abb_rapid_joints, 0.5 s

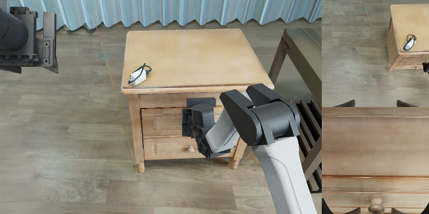R joints 18 142 67 49 15 7, 536 -130 228, 91 1 -41, 2 -100 0, 55. L joints -1 84 106 -67 0 0, 339 253 627, 71 -2 -71, -3 -100 0, 74. Camera -99 13 928, 73 -2 -69, -3 -100 0
T_ROB_R: MoveAbsJ [18.0,141.8,67.5,49.5,15.4,6.8], vmax, fine, tool0;
T_ROB_R: g_MoveTo 55.1;
T_ROB_L: MoveAbsJ [-1.0,84.2,106.3,-67.0,0.4,0.4], vmax, fine, tool0;
T_ROB_L: g_MoveTo 74.0;

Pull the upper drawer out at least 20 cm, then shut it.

T_ROB_R: MoveAbsJ [18.0,142.7,68.7,49.7,16.0,6.7], vmax, fine, tool0;
T_ROB_R: g_MoveTo 31.0;
